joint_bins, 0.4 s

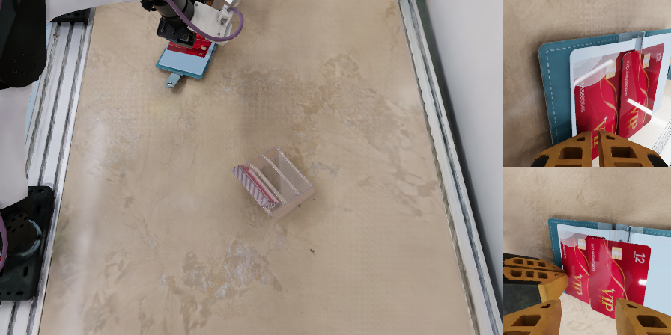R joints 54 123 95 -37 -8 75, 280 123 70, 14 42 -90, -30 -85 -44, 33. L joints -1 114 64 -54 41 20, 278 191 23, -20 -65 -73, -22 -70 68, 0. Camera 382 -537 753, 2 44 -90, 100 -3 1

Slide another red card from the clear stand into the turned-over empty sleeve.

130 140 142 115 131 128 92 128 128 128 128 128 128 0
